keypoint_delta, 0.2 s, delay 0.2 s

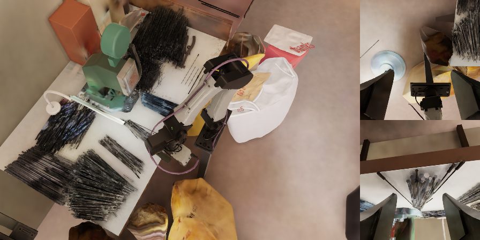R -91 1098 435, -24 96 12, -57 -4 -82, 70. L -406 800 23, -42 88 21, 45 0 89, 87. Camera 1121, 0 90 43, 100 0 0

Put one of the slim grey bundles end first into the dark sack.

R488505493508498499509503509 L500500500
